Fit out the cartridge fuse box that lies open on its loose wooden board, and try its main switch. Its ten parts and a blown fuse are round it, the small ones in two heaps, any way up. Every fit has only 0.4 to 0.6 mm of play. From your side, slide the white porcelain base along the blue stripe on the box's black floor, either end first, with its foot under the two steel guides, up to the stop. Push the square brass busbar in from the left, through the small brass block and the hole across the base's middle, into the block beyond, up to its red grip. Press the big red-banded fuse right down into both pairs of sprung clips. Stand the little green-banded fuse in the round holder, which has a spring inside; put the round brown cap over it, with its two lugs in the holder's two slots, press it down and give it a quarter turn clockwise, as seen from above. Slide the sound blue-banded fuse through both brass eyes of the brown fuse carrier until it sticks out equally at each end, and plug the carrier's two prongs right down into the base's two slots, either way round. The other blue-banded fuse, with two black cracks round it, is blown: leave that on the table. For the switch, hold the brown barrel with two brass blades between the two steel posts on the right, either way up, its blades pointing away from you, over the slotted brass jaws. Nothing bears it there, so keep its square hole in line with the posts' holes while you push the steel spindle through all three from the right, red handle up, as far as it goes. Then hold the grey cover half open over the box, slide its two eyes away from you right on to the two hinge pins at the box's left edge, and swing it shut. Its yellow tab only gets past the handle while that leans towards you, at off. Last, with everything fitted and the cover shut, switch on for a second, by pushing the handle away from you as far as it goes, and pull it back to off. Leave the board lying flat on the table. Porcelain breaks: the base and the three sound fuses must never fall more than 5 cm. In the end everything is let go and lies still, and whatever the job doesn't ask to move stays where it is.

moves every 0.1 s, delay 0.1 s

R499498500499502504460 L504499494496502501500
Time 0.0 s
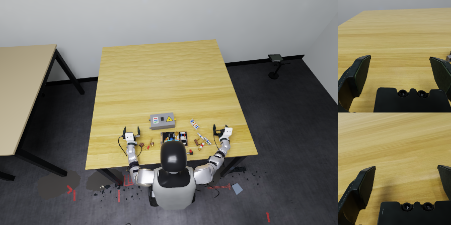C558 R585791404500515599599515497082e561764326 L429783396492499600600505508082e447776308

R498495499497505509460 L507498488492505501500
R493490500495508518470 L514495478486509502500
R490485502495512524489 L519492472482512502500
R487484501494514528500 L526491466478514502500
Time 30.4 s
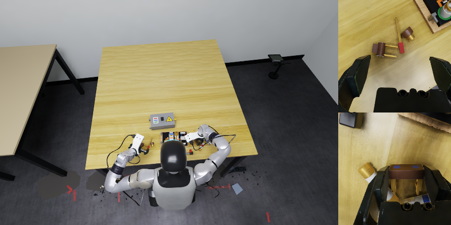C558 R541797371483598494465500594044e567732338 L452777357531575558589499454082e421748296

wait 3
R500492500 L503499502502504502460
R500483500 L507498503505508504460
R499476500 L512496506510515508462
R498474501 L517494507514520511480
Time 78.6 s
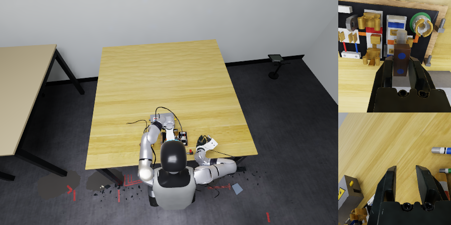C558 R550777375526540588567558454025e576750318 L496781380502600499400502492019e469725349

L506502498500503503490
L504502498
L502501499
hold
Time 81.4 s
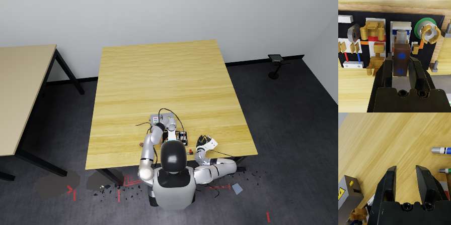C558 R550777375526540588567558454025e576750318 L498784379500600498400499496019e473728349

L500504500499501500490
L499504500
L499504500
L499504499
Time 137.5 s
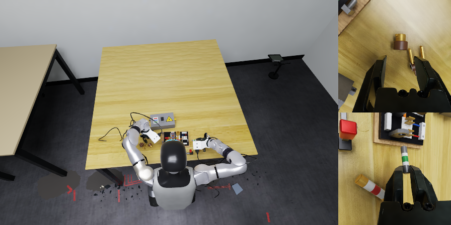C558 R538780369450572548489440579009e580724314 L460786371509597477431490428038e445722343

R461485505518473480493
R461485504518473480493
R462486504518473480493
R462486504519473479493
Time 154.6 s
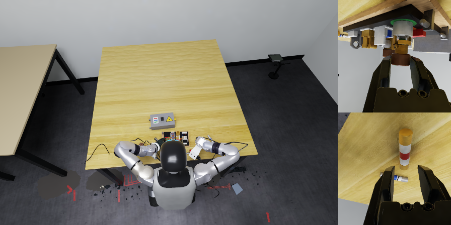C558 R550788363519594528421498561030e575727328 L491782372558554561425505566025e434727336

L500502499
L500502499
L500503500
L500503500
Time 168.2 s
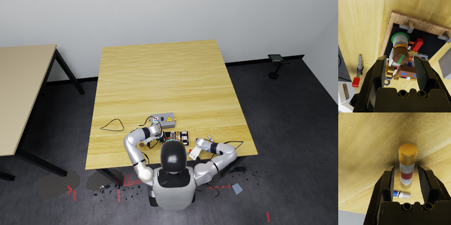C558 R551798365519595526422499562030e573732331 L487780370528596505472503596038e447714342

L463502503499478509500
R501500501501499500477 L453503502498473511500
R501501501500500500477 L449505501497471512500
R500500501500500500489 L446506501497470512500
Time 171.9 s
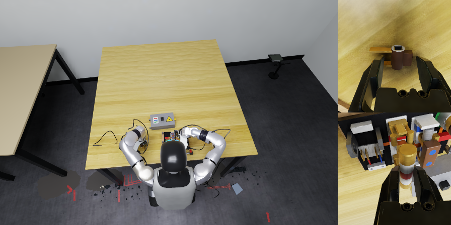C558 R511780378476592532403474502017e560728344 L446796369490599503413490549044e441722341

R498508504 L499500500500500500483
R498501504 L499500500500500500489
R498497504 L500500499500500500489
R498497503 L500500500500500500489
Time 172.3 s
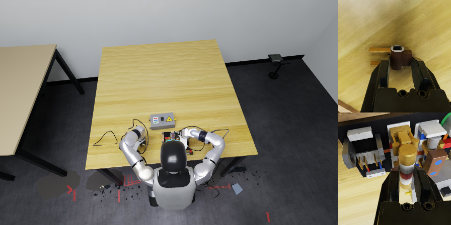C558 R510785379475591532403474500017e559730344 L446797370490599503413490549028e441722341

R498496502
R498496502
R498496502
R498497502
R499497502
R499497501
R499498501
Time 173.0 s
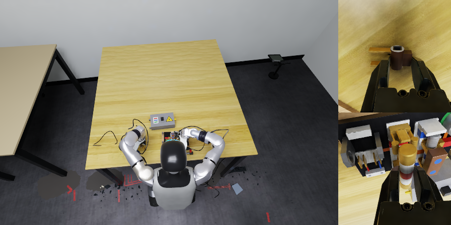C558 R510784379475591533404474500017e559730344 L446797370490599503413490549028e441722341

hold
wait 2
R500502500 L500494500
R500503500 L500488500
R500504499 L501489500500495500490
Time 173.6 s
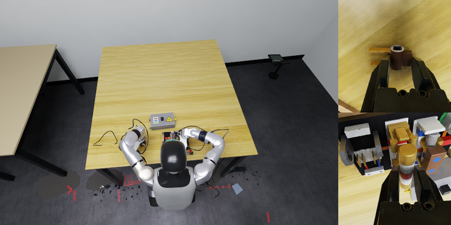C558 R510784379475591533404473500017e559730344 L446796370490599503413489549028e441721341

R500505499 L502495499499490500490
R501505497 L505498500499481500490
R501505495 L508498502500474499490
R501505497 L510498502500468499490
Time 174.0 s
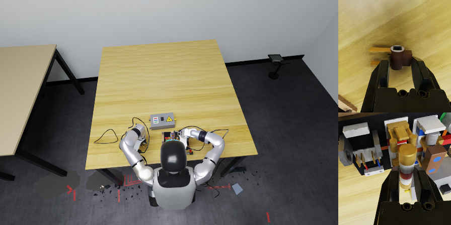C558 R510784380475591534404473500017e559730344 L447794370489599502408489537028e441721341

R501505500 L510498502500466498490
R502505500 L510499504500464498490
R502505498 L510499504500464498490
R501505497 L511499504500464499490
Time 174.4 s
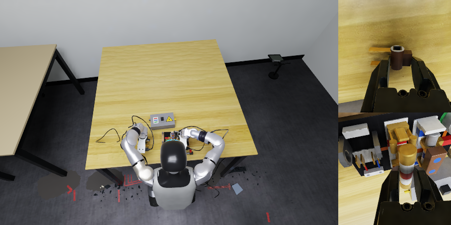C558 R510785380474591534404473500017e559730344 L449793371489599497401489498028e443722342

R501506497 L511498503500464499490
R501507498 L511498503500464498490
R501508498 L511498502500464498490
R501509498 L511498503500464498490
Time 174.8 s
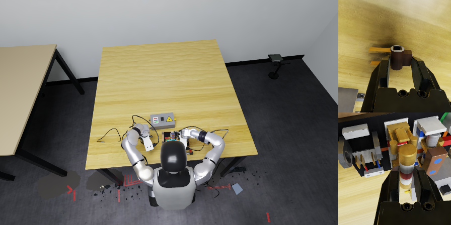C558 R509785380474590534404473499017e559730344 L453793372491599493410490458028e444722343

R502509498 L511498503500464499490
R503508498 L510498503500468499490
R503508499 L511498503500472499490
R503508498 L510497503501479498490
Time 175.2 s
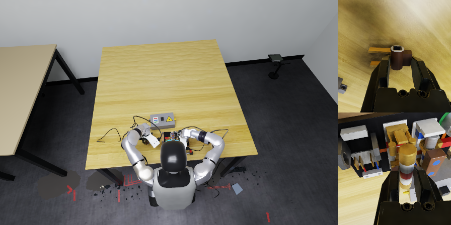C558 R509785379474590534404473498017e559731344 L455794372494599490434489426028e444722343

R503508498 L508497503501484498490
R503508498 L506496503501491498490
R503508498 L505496503501496499490
R503508498 L504497502
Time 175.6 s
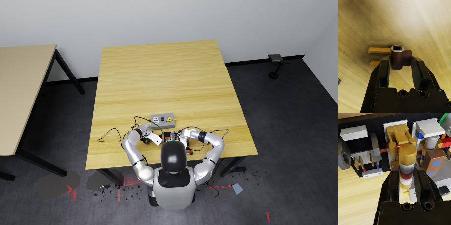C558 R509785379474590534404473498017e559731344 L456794372496599490447489416028e444722343

R503508498 L504497502
R503508498 L504497502
R503508498 L504497502
R503508498 L503498502
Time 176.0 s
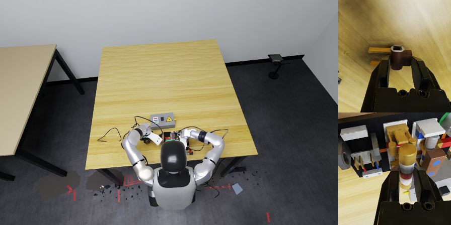C558 R509785379474590534404473498017e559731344 L457793372496599490448489415028e444722343

R503508498 L502498501
R503508498
R503508498
R503508498
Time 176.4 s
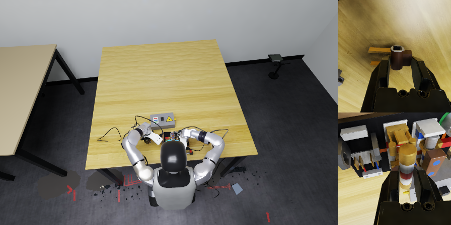C558 R509785379474590534404473498017e559731344 L457793373497599490448490415028e444722343

R503508498
R503508498
R502503499
R502499499497501500490
R503500498
R503502498
R502502498
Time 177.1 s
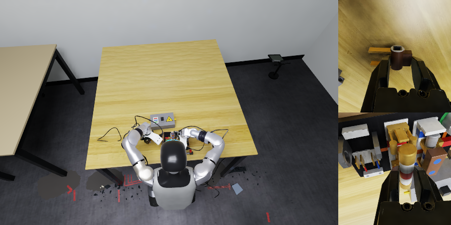C558 R510785380474591533404473499017e559730344 L457793373497599490448490415028e444722343

R502502498
R502502497
R502502497
R500503497
R499503496
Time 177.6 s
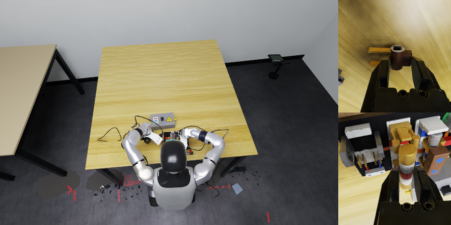C558 R510785380474591533404473500017e559730344 L457793373497599490448490415028e444722343

R498503497
R498503498
R500503499
R502503499
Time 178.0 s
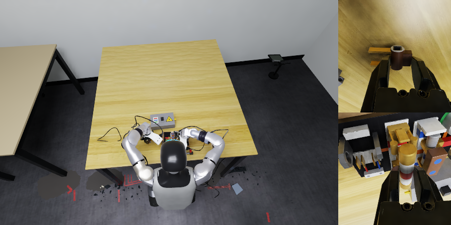C558 R510785380474591533404473500017e559730344 L457793373497599490448490415028e444722343

R502504499
R501505499
R501506499
R502507499
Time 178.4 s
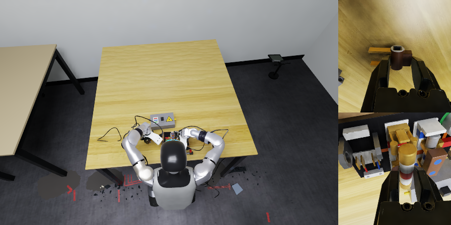C558 R509785379474591532404472499017e559730344 L457793373497599490448490415028e444722343

R502507499
R502508499
R500505499
R500505499
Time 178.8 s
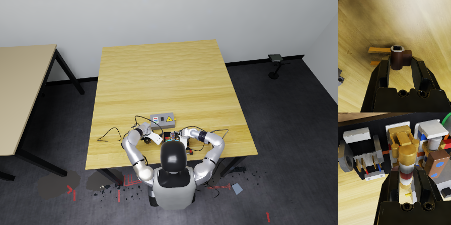C558 R510786379474591532404472500017e559731344 L457793373497599490448490415028e444722343

R500505499
R501505499
R501505499
R500505499
R501504499
R501503499
R501502499
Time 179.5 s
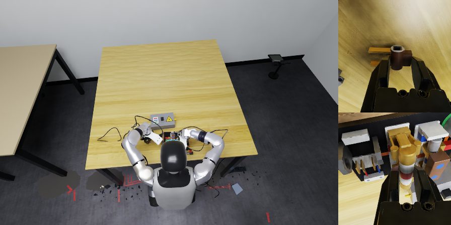C558 R509787379473591532404472500017e559731344 L457793373497599490448490415028e444722343

R501502499
hold
hold
hold
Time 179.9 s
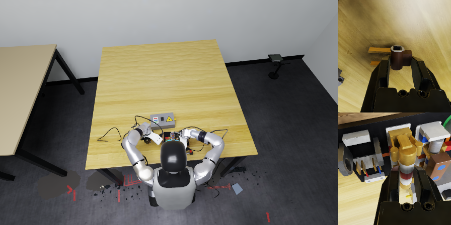C558 R510787379474591532404472500017e559732344 L457793373497599490448490415028e444722343

hold
R500502499 L500504500
R500503499 L500507500
R500505499 L500509500
R500505499 L500509501
R501505498499499499490 L499509501
R501505498 L499508501
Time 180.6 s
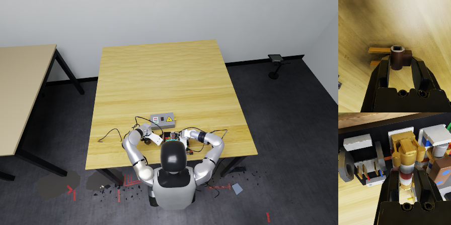C558 R510789379474591532404473501017e558732344 L457795372497599489448490415028e444723343

R501505498 L499505502
R501505498 L500503501
R501505498 L500501501500500500515
R502505497 L499501501500500501515
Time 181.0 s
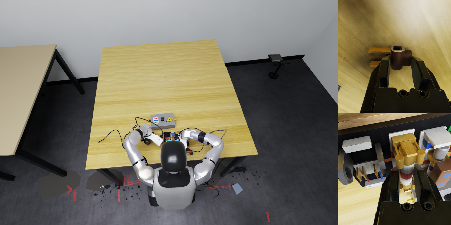C558 R510790379474591532404473500017e558733345 L457796372498599490448490415029e445724344

R502505497 L499501501500500501510
R502504496 L499502500
R502505496 L499502500
R502505497
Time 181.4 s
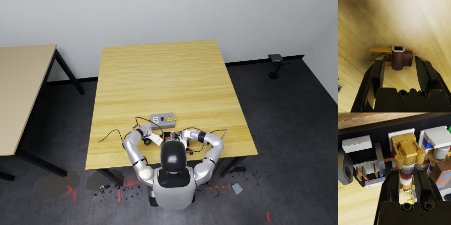C558 R510790379474591532404472500017e558733345 L458797373497599490448490415041e445724344

R502504497
R502505497 L500494501
R502505496 L500490501
R502505496 L501489500
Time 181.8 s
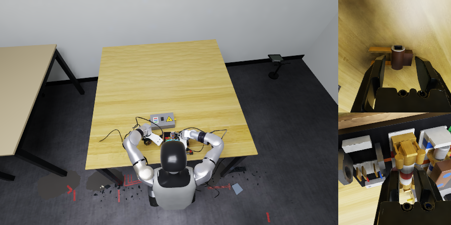C558 R510790379474591532404472500017e558733345 L457796373497599490448490415041e445724344

R502505496 L501491499
R502505497 L502491499
R502505497 L502491500
R502505497 L502491500
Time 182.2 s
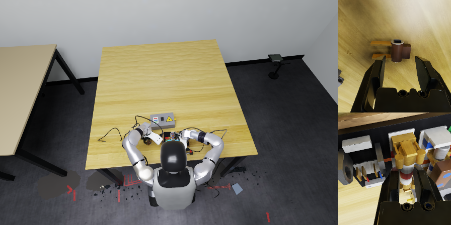C558 R510790379474591532404472500017e558733345 L457793373496599490448490415041e444722343

R502505496 L502491500
R502504496 L502492500
R502504496 L503496499
R502505497 L503498498
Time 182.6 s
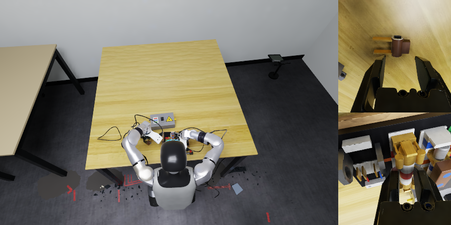C558 R510790379474591532404472500017e558733345 L457790374496599490448489415041e444721343

R502505497 L503498499
R502505497 L502498499
R502505496 L502499500
R502505496
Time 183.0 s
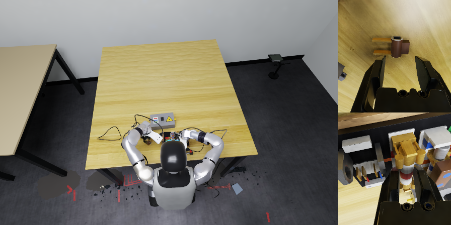C558 R510790379474591532404472500017e558733345 L457790373496599490448489415041e444721343

R502505496
R502504497
R502505497
R502505497
R502505496
R502505496
R502505496
R502504497
R501502499 L499500499502505500493
R500499501500500500490 L499500499503510500493
R499499501500500500514 L497499498506520501495
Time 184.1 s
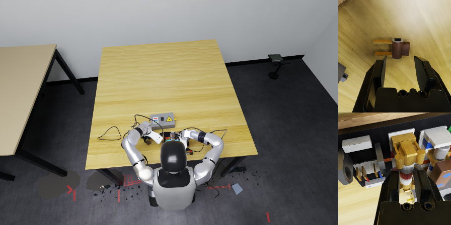C558 R510790379474591532404473500017e558733345 L458790373497600491446491417037e444720342

R499499500500500501506 L495500497508526501500
R500493499 L494500494510532501500
R502487498 L495501493510535501500
R503480497 L495501493510536502500
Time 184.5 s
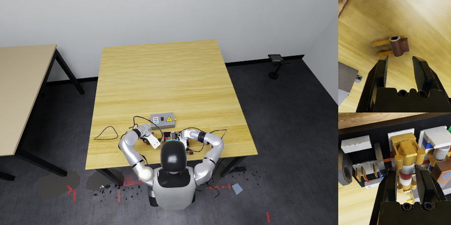C558 R510790379474591532404472500022e558733345 L457789373497600501426498432034e441718340

R500475496 L496501492510537502500
R507476497502497500500 L495501492510537502500
R513479497503494499500 L495501492511536501500
R530485496505491497500 L495502492510536502500
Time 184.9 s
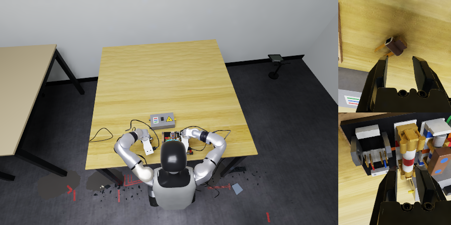C558 R512784379475591532403474500022e561729343 L457788371500599516405505469034e437715336

R541489495507487496500 L496501492510537502500
R553494495508485495500 L497501492510538502500
R557500493507484494500 L496501491511537502500
R562504492507485493500 L496502492509533502500e486506484
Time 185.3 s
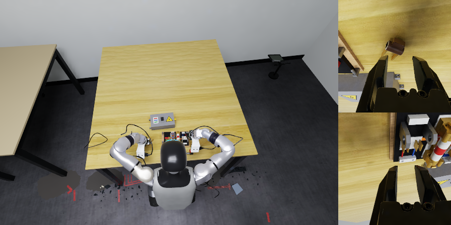C558 R530780378475590536403479486022e570725333 L455787369511595529402506517034e431715330

R562506493507484493500 L498502492508530502500
R563508494507484492500 L499502495506523502500
R564509496508485492500 L501500497505518501500
R558511497507487492500 L501501497502510501500
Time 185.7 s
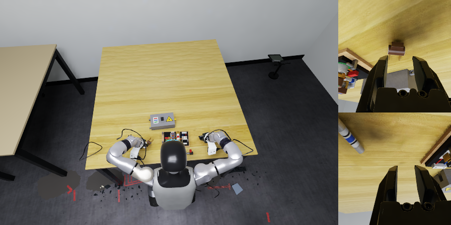C558 R552783375475589539406487468022e577723322 L454787367519592533412502547034e428716325

R552511498507488493500 L500502498501504500500
R535511500506490495500 L500502498
R526511500505493495500 L500502499
R514506501503496497500 L500503498
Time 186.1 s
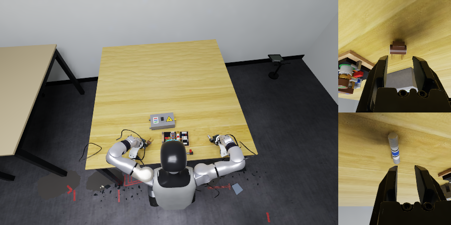C558 R566787374475588541410495456022e579723317 L455787367521592533414501552034e427716324

R507501501502498499500 L500503498
R503499501 L500502498
R503499500
R504499499
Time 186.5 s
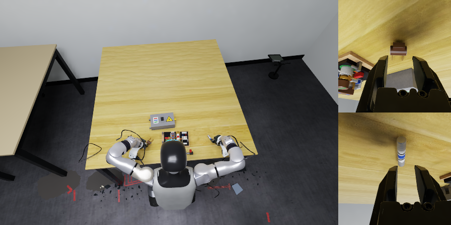C558 R569789375474587543412498452022e579724317 L455787367521592533415501552034e427717324

R503500499
R503500499
R502500500
hold
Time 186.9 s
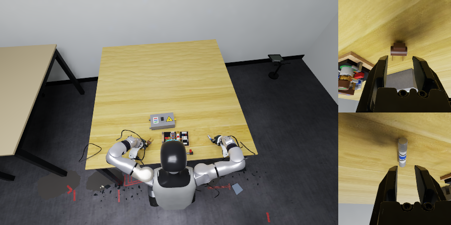C558 R569789375475587543412498452022e579724317 L455788367521592533415501552034e427717324

hold
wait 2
R500503502500500499507
R501507505500500499507
R500511507
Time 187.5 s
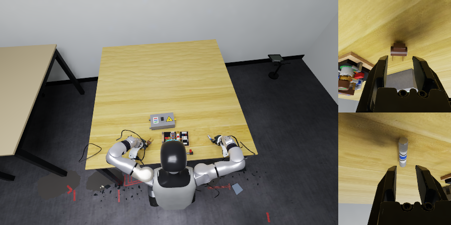C558 R569790375475587543412498452026e579724318 L455788367521592533415501552034e427717324

R499513508
R498509505
R499508505
R498507505
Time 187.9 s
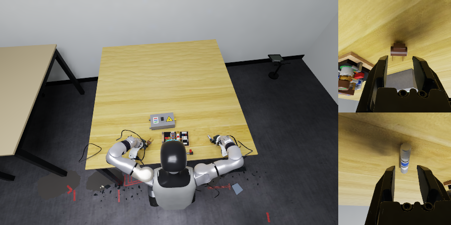C558 R569793377475587542412498452028e578726321 L455788367521592533415501552034e427717324

R497508505
R498507504
R498507504
R498507504
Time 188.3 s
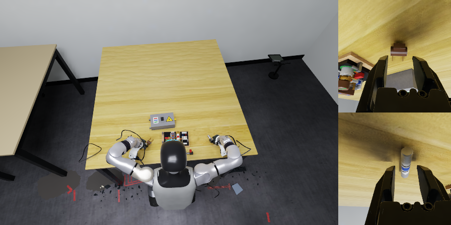C558 R568796378476587542412499452028e578728322 L455788367521592533415501552034e427717324

R497505504
R498504503
R498503502
R498502501
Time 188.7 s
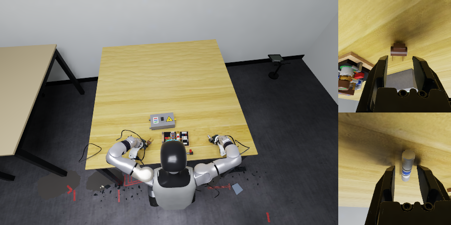C558 R568798379476587543412499452028e577729324 L455788367521592533415501552034e427717324

Re498497504
Re498497504
R499502499
R499502499499501501472
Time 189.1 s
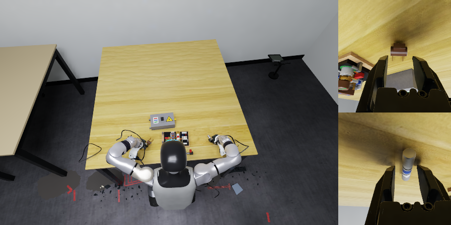C558 R568798380476587543412500452028e577729325 L455788367521592533415501552034e427717324

R499501500499501501472
R501501499499501500485
R501501499500500500490
R500501499500500500490
